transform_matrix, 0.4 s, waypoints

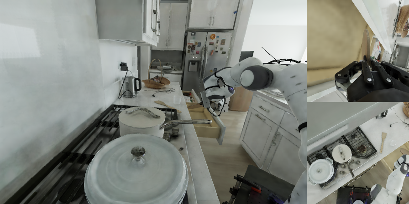R 648 -560 -7, 70 -37 -61, 54 -30 79, 8. Camera 196 586 426, 63 -69 -35, -73 -68 3
matrix: 0.471 0.536 0.700 0.648 0.882 -0.298 -0.365 -0.560 0.013 0.790 -0.613 -0.007; gripper: 0.008

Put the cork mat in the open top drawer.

matrix: 0.501 0.532 0.683 0.667 0.866 -0.307 -0.396 -0.577 -0.001 0.789 -0.614 -0.022; gripper: 0.001
